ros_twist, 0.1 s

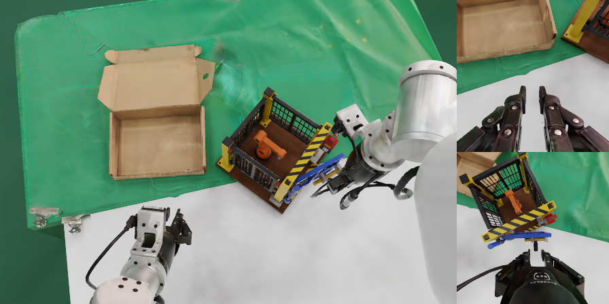R 323 -98 135, -1 3 -100, 29 -96 -3, 33. L 317 284 124, 55 -14 -82, -25 -97 0, 17. Camera 148 184 988, 33 -5 -94, -15 -99 0

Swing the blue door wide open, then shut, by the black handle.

right_twist: {linear: {x: 0.014, y: -0.003, z: -0.010}, angular: {x: -0.07, y: -0.08, z: 0.07}}
right_gripper: {position: 0.034}
left_twist: {linear: {x: 0.000, y: 0.000, z: 0.000}, angular: {x: 0.00, y: 0.00, z: 0.00}}
left_gripper: {position: 0.017}
